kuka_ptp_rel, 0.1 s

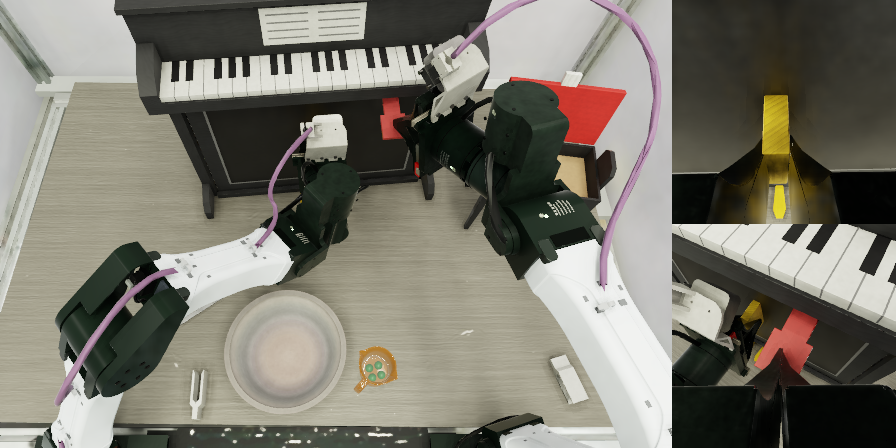R joints 16 77 73 -11 -18 -6, 400 -138 323, 79 56 -25, 58 -81 0, 0. L joints -48 124 84 29 -53 -9, 476 -25 155, 99 10 -12, 10 -100 0, 14. Camera 12 -44 826, 43 -2 -90, 0 -100 2

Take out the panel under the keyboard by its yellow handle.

R: PTP_REL {A1 0.03, A2 -0.09, A3 -0.17, A4 0.10, A5 0.02, A6 0.01}
L: PTP_REL {A1 -0.31, A2 0.05, A3 -1.02, A4 2.55, A5 -0.88, A6 1.02}
L: GRIP(0.0)
